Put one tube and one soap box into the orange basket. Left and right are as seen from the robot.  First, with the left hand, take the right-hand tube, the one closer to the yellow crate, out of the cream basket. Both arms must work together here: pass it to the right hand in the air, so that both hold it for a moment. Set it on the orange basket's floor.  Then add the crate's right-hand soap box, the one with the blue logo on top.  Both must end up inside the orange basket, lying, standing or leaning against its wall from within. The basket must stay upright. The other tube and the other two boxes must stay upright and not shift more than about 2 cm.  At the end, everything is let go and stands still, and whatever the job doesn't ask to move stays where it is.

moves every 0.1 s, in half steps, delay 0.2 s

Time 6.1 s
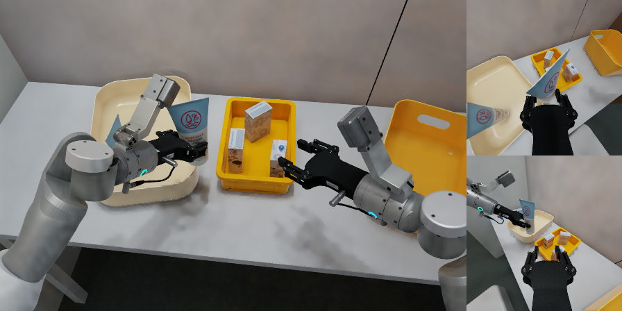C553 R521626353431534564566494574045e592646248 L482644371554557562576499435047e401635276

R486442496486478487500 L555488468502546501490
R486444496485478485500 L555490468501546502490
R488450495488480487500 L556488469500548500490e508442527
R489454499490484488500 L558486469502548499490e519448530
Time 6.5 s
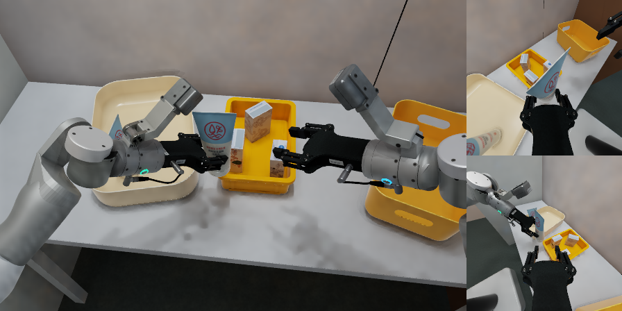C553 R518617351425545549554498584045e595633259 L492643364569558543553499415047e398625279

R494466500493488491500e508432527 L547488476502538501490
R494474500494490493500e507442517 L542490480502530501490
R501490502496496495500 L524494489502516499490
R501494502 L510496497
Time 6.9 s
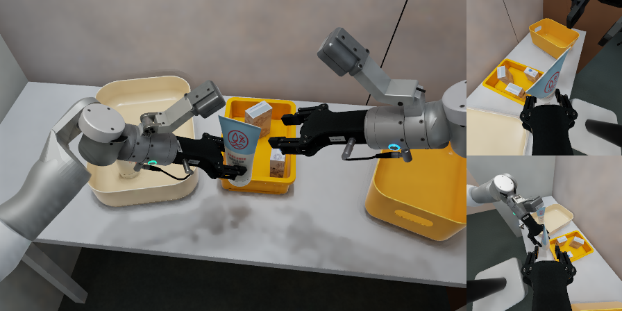C553 R515611350424553538545500590045e596621265 L502641358579558522527500404047e400618284

hold
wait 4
R493506504500502500493
R483512507500502500493
R463524509500502500495
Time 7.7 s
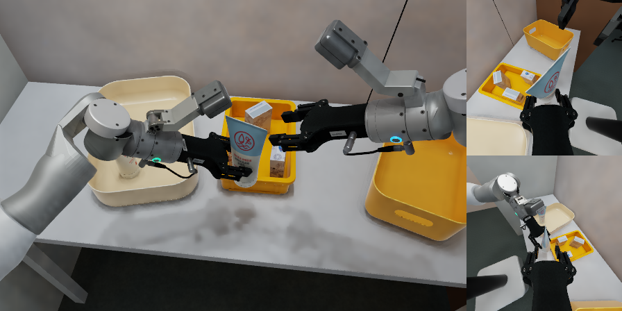C553 R516610351425554539545500589043e596619267 L503640358579557521525500403047e402617285

R454530513
R449534517
R452534520
R463528517e486504510
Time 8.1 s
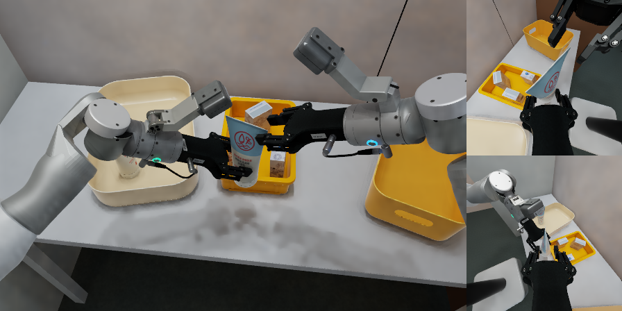C553 R508615354425553540546499589038e592621269 L503640358579557521525500403047e402617285

R472520512e493498506
R488510508502500499462
R494504502500500500462
R498502499500500500475
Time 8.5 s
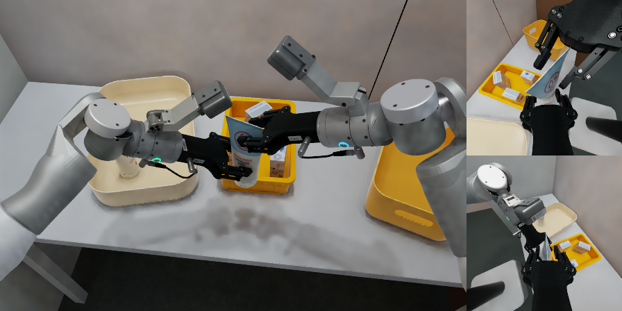C553 R502619357425553540546499589025e589622271 L503640357579557521525500403047e402617285

R498500499500500500487
R498500499500500500487
R498500499500500500487
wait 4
L500500500500500500527
L500500500500500500527
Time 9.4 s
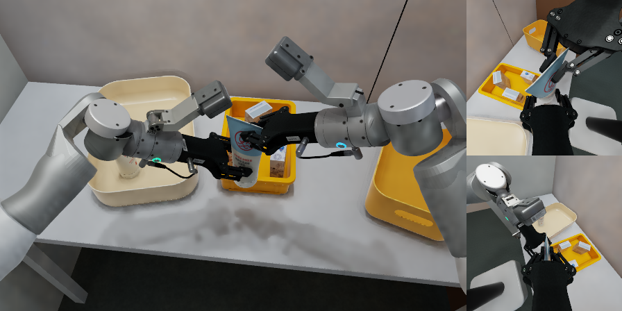C553 R502619357426554540547499588014e589623271 L503640357579557520525500403048e402617285

L498500501500500500522
L498502501500500500506
hold
hold
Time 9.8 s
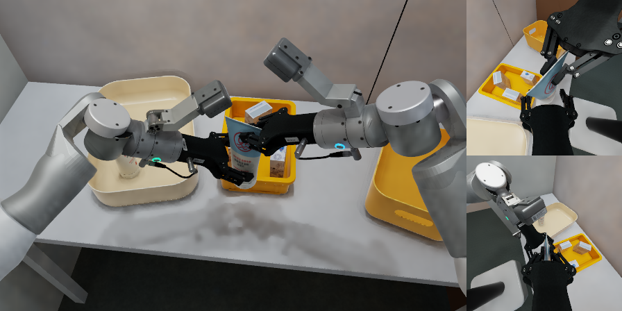C553 R502620357425554539546500589014e589622271 L503640358580557521525500403072e401617285

hold
R518496505 L487494498
R536494508 L477486494
R569494516500512500490 L458468491
R588494518500522500490 L446458486
R612490514500534500490 L436452487
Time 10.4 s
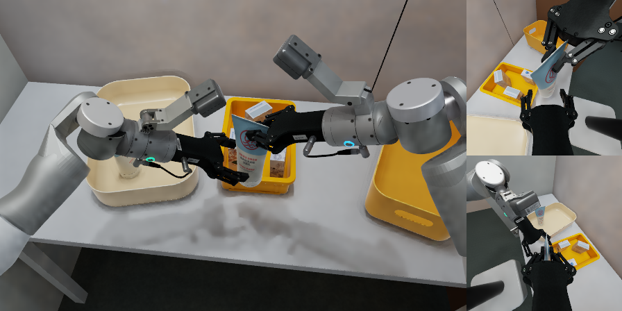C553 R511618358427553543550499586014e593622268 L497637356580557520524500403072e397615283

R625486508500540500490 L438452487
R632482504500542500490e547506441 L452462491
R630482502501542502490e542504444 L465472493
R634484503502544499490 L482486495
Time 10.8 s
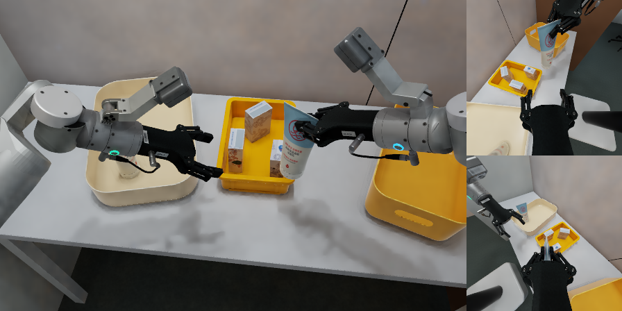C553 R532616360439553559570500572014e600623260 L487629354580557520525500403072e392612279

R632484502500544500490 L494492500
R631484500500544500490
R636484503499544498490
R632504502499544498490
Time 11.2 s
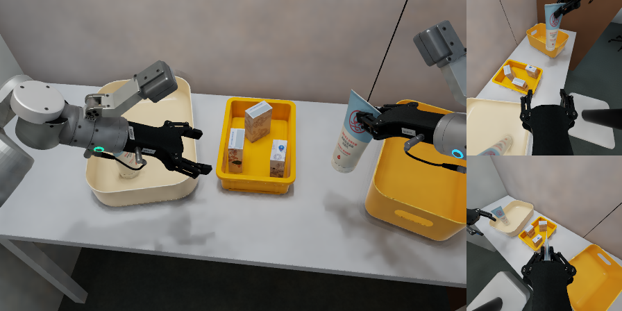C553 R559612361460553575588500547014e607624250 L485627353580557521525500403072e390611278

R630522502499544498490
R594572500500542500490e512524449
R562606499500542500490e507532446
R527636494496534499490
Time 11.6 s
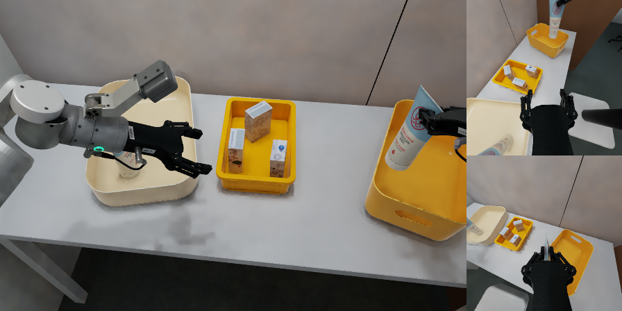C553 R583615362486551585599500517014e610624241 L485627353580557521525500403072e390611278

R507638494496526499490
R495620495496512501490
R495602495e502512472
R499572498e504502478
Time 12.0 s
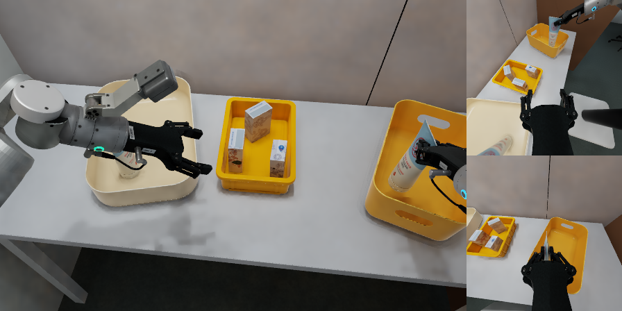C553 R587640362502553585600500498014e610631234 L485627353580557521525500403072e390611278

R505556496
R504528499
R504514499
R504504499
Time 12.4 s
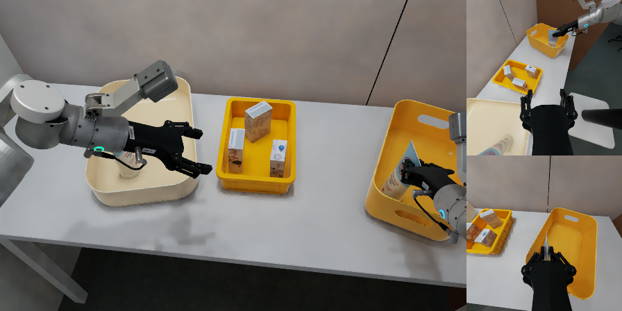C553 R586650361502553585600500498014e610633231 L485627353580557521525500403072e390611278

R504504499
hold
hold
hold
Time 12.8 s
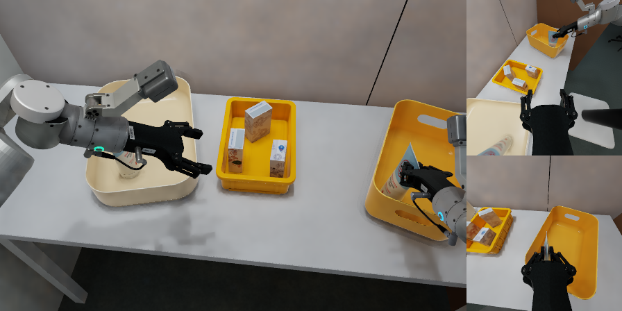C553 R586651361502553585600500498014e610633230 L485627353580557521525500403072e390611278

hold
R501506502
R500512500
R498512501
R498512499
R498514501
R498512499
